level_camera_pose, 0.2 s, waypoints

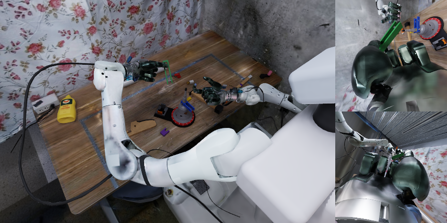R 150 682 664, -63 -76 17, 77 -56 30, 40, tips 40 -132 245, 41 -183 245, 37 -138 147, 59 -137 142, 72 -143 123. L -5 603 686, 99 11 1, -8 74 67, 15, tips -30 158 228, -29 185 227, -9 153 138, 12 156 132, 27 165 118. Camera 1002, 0 81 59, 100 0 0
R537670416437424517577444530040t500500500i500500500m500500500r500500500l500500500 L499651421599511501492574567015t500500500i500500500m500500500r500500500l500500500

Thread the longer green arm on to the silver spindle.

R535663414447419524583454531042i500501500 L509641427599490509502577564000
